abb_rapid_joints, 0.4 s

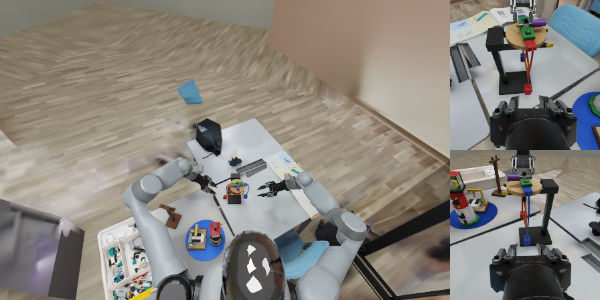R joints 11 47 -59 56 50 9 -67, 568 -131 138, 2 81 -59, 100 -2 0, 43. L joints 133 59 -61 -66 -78 -13 53, 562 138 152, -2 -62 -78, -100 3 0, 43. Camera -56 63 1292, 64 2 -77, 5 -100 1
T_ROB_R: MoveAbsJ [10.9,46.6,-59.4,56.1,49.9,8.6,-67.1], vmax, fine, tool0;
T_ROB_R: g_MoveTo 42.6;
T_ROB_L: MoveAbsJ [132.8,59.3,-61.2,-66.0,-78.0,-13.4,52.7], vmax, fine, tool0;
T_ROB_L: g_MoveTo 42.9;

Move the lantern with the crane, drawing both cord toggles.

T_ROB_R: g_MoveTo 43.5;
T_ROB_L: MoveAbsJ [132.2,59.0,-61.1,-66.4,-77.9,-13.2,52.8], vmax, fine, tool0;
T_ROB_L: g_MoveTo 43.9;
